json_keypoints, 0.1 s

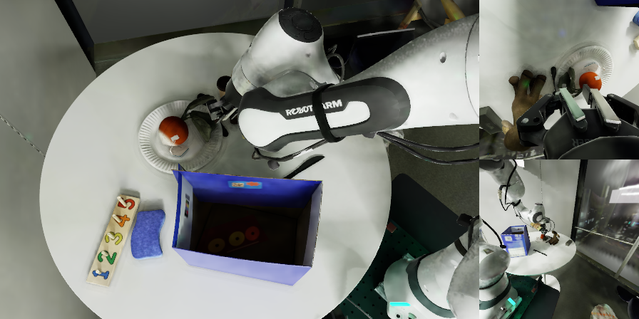R 572 114 136, 35 17 -92, 20 95 25, 36. Camera 210 384 805, 34 -30 -89, -66 -76 1
{"arm": {"points": [529.6, 92.8, 246.7, 566.0, 87.2, 129.1, 577.2, 139.8, 143.3]}}

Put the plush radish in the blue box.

{"arm": {"points": [538.6, 92.8, 245.5, 576.7, 88.4, 128.5, 587.5, 140.8, 143.2]}}
